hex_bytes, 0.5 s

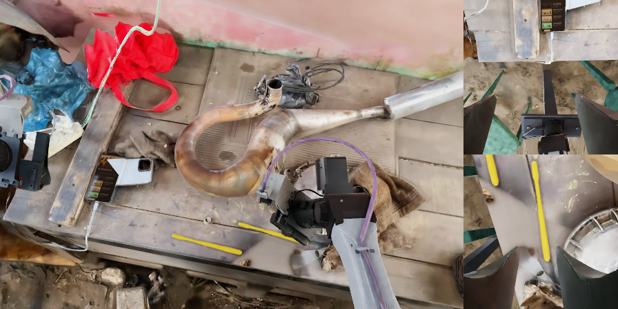R 124 884 259, -54 81 22, 40 2 91, 41. L -391 710 307, 8 89 46, 98 1 -19, 87. Camera 1006, 0 90 44, 100 0 0

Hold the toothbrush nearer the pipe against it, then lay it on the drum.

74381C9D98478077858B5800800800800800800000
